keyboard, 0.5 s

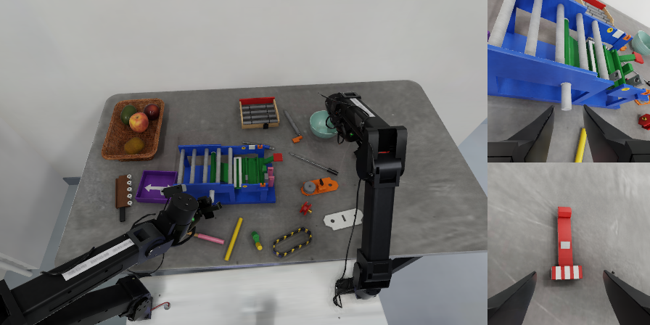R 402 783 599, 65 76 0, 18 -16 -97, 72. L -124 729 366, 27 61 74, 91 -42 2, 29. Camera 865, -1 82 57, 100 1 0

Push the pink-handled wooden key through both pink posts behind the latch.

R> a21 f27 s7 i5 q3 l11 x1 L> x1
